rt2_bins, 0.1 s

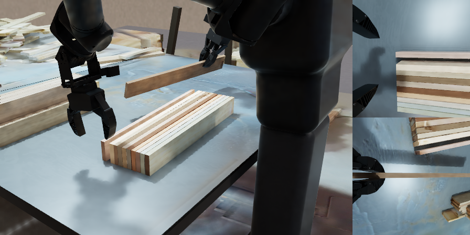R 482 -371 130, 33 32 -89, 94 -17 29, 12. L 390 316 81, -16 -1 -99, -98 -8 16, 94. Camera -306 910 533, 54 -74 -39, -81 -59 0

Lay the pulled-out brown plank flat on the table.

0 131 121 128 127 123 123 255 128 128 128 128 128 128 0
